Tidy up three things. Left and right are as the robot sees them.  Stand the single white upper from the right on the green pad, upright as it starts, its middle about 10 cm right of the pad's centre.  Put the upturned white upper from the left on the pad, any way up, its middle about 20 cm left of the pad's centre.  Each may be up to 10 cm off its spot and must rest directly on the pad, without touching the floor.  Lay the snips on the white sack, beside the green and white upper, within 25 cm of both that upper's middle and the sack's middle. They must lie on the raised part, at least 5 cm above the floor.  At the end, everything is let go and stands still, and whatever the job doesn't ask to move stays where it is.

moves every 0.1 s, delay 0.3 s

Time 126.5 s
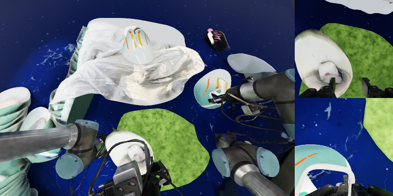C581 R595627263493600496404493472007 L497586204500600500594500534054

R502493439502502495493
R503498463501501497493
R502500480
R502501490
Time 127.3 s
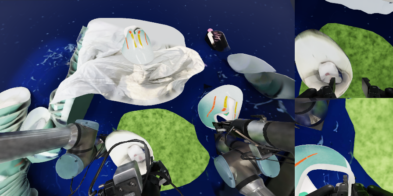C581 R593621232502600499403501475007 L497586204500600500594500534054

hold
hold
hold
hold
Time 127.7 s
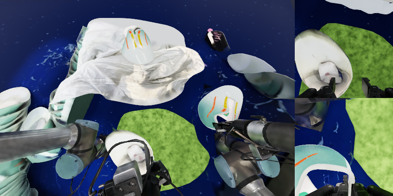C581 R594622232502600499403502475007 L497586204500600500594500534054

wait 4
R497499497500498500493
R490500491500493501493
R480502480499484501493
R468503466498474502493
R458505450497464503493
R451507434497455504493
R449508419496448505493
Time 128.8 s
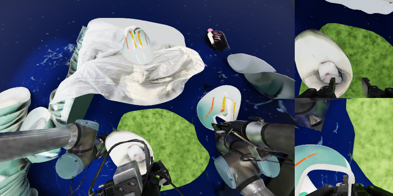C581 R592622230502600498405501469007 L497586204500600500594500534054

R451509404495442505493
R458510392495439505493
R467511384494437504493
R479510381494437504493
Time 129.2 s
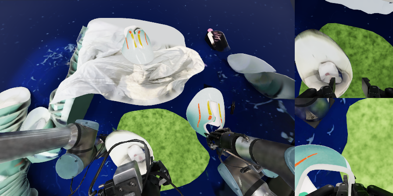C581 R580623216500600496421497439007 L497586204500600500594500534054

R490510383494440504493
R500509390494444503493
R508508402495451503493
R512507419496459502493
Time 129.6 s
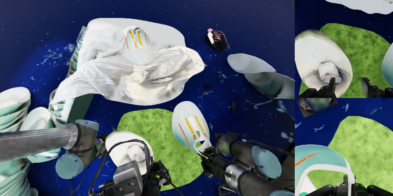C581 R571626190499600491462492408007 L497586204500600500594500534054

R512505440497470502493
R509503461498480501493
R506502477499489500493
R503501488499494500493
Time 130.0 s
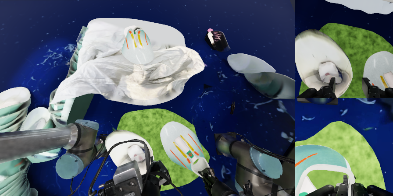C581 R572628166501599487503487401007 L497586204500600500594500534054

R502501494
R501500497
R501500498
hold
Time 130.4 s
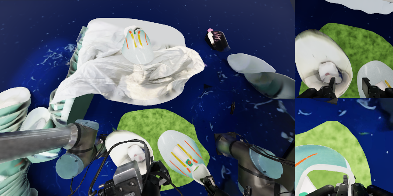C581 R573628159502599486516486402007 L497586204500600500594500534054

hold
hold
hold
hold
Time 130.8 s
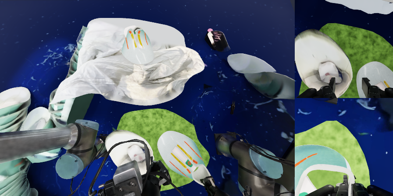C581 R574628158503599486517485403007 L497586204500600500594500534054

R500506500
R500512500
R500517500
R499521500
R499523499
R499523499
R500518499
R500512500500500500540
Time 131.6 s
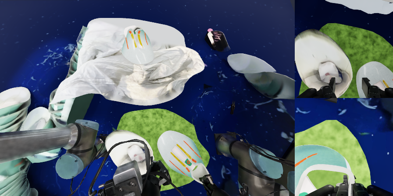C581 R574632158503599486517485403007 L497586204500600500594500534054

R500507500500500500540
R499503500500500500540
R499501500500500500540
R499501500500500500528
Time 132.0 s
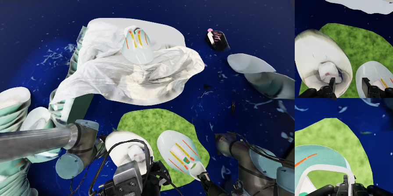C581 R574636158503599486517485403007 L497586204500600500594500534054

R499500500500500500513
hold
hold
hold
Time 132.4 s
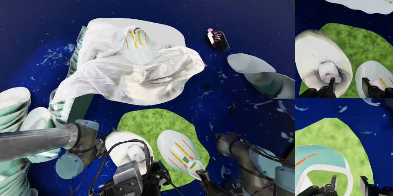C581 R574637158503599486517485403047 L497586204500600500594500534054

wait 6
R500494501
R500488502
R500483503
R500479504
R500477504
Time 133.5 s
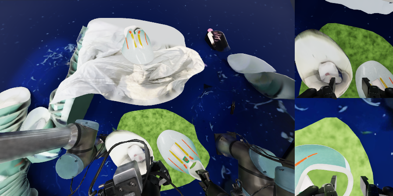C581 R574637158503599486517485403048 L497586204500600500594500534054

R500476504
R500476504
R500480503
R500486503
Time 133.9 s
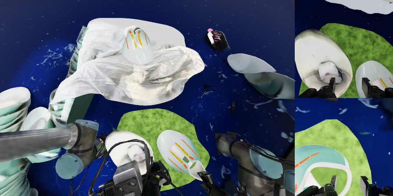C581 R574632158503599486517485403048 L497586204500600500594500534054

R500491502
R500496502
R500498501
hold
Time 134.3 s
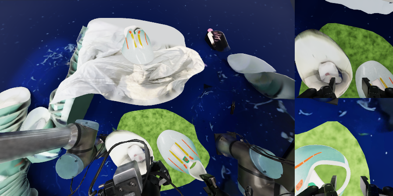C581 R574627159503599486517485403048 L497586204500600500594500534054

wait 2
R498500507500502500500
R494499524502507501500
R489497549504515501500
R488496577506524502500
R492494602508532501500
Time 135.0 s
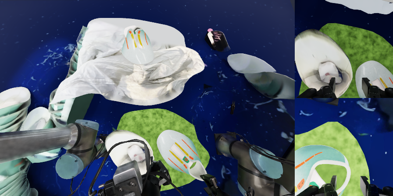C581 R573626160503599486516485402048 L497586204500600500594500534054

R501493619509537501500
R512493625510540500500
R523493620510539499500
R529494604509535498500
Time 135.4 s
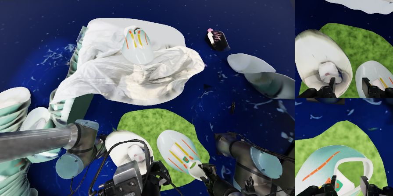C581 R570625176499599490499490401048 L497586204500600500594500534054

R528496579507527498500
R521498551504518499500
R514499529502510499500
R508500515501505500500
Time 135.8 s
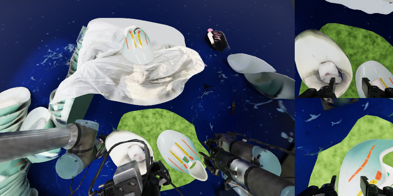C581 R574623205497600499468498405048 L497586204500600500594500534054

R504501507
R502501503
R501502501
hold
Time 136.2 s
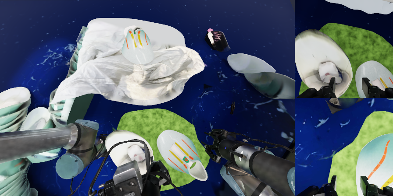C581 R578622214498600502457501410048 L497586204500600500594500534054

hold
R500501502500501500500
R502503508500503500500
R505506519500507500500
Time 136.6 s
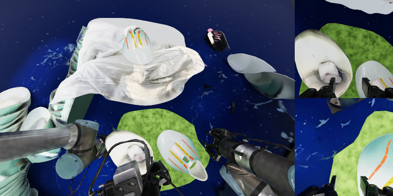C581 R578622215498600502457501410048 L497586204500600500594500534054

R509510532500512499500
R515514546500517499500
R523519558500522499500
R533523568499527500500
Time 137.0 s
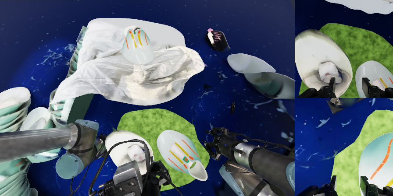C581 R579623217498600502454501411048 L497586204500600500594500534054

R544526576499531500500
R556529580499535500500
R568532581499538500500
R580534579499540500500
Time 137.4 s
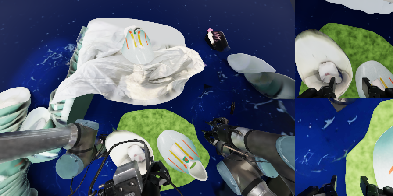C581 R584627230499600502440501420048 L497586204500600500594500534054

R591536574499542500500
R601537565499543500500
R609537555499543500500
R614537543499543500500
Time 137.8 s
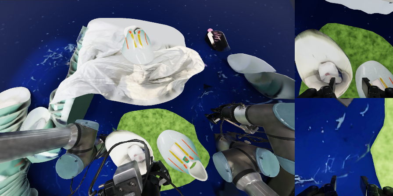C581 R602636252500600501416501446048 L497586204500600500594500534054

R615536531500542500500
R614534519500541500500
R610532508500539500500
R603530498499537500500
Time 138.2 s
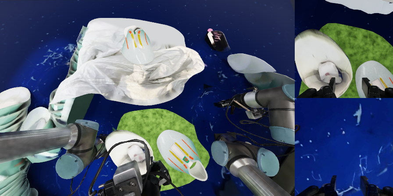C581 R624644264500600501403500475048 L497586204500600500594500534054

R593527491499533500500
R581524486499530501500
R568520484500525501500
R554516484500520500500
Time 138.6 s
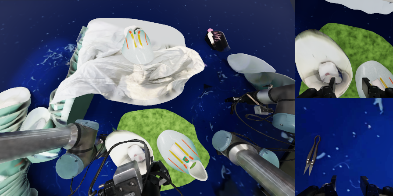C581 R651652268500600501400500508048 L497586204500600500594500534054

R538512487500515500500
R524507492500509500500
R514504495500505500500
R507502498
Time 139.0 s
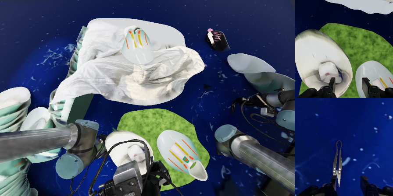C581 R668657264500600500404500530048 L497586204500600500594500534054

R503501499
hold
hold
hold
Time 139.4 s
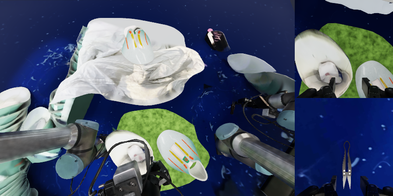C581 R673658262500600500406500535048 L497586204500600500594500534054

R501502498500501500500
R501505496500502500500
R500510494
R499514492
R498517492
R497518492
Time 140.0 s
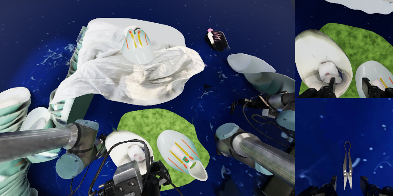C581 R673659262500600500407500536048 L497586204500600500594500534054

R497517493
R497516493
R497514494
R498513494
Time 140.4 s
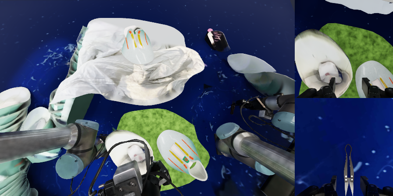C581 R673662260500600500407500537048 L497586204500600500594500534054

R498510495
R499507497500500500460
R499504498500500500460
R499502499500500500460
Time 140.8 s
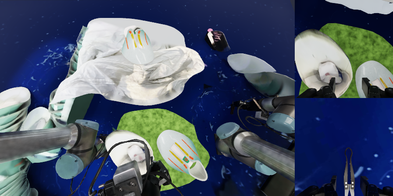C581 R672666259500600500407500537048 L497586204500600500594500534054

hold
R500501500500500500467
R500501500500500500482
R500500500500500500482
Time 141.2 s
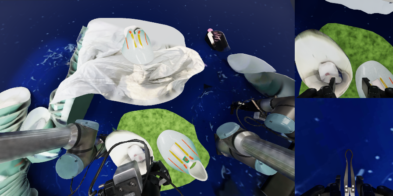C581 R672667258500600500407500537026 L497586204500600500594500534054

R500500500500500500482
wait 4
R500494500
R500488500
R500482500
R501477501
R501480501
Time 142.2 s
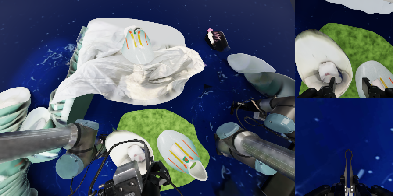C581 R672667258500600500407500537018 L497586204500600500594500534054

R501486501
R501491501
R501495501
R501497501
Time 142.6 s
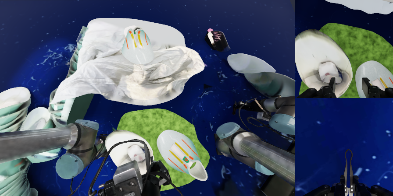C581 R672663258500600500407500537018 L497586204500600500594500534054

R501498501
R501498501
hold
hold
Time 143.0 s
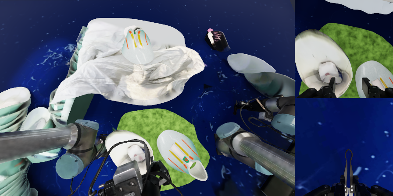C581 R672662258500600500407500537018 L497586204500600500594500534054

hold
hold
hold
R499499502
